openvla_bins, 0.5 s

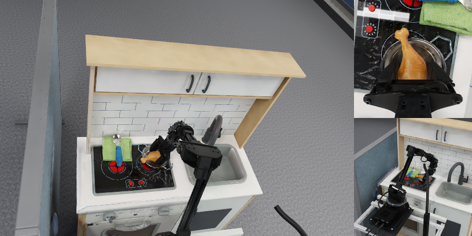R -75 136 1048, -57 65 51, -34 -75 57, 52. Camera 884, 25 -65 -71

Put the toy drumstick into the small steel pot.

135 109 109 129 129 127 243
